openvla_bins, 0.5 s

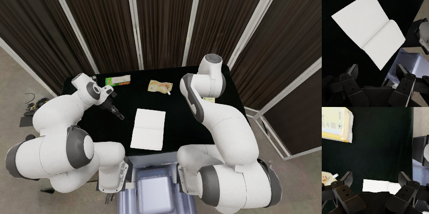R 205 -43 985, -3 48 88, -1 88 -48, 85. L -253 51 1050, 49 60 63, 56 33 -76, 71. Camera 1151, 1 -47 -88

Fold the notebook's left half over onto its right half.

128 128 128 128 128 128 255 139 161 150 95 127 66 191
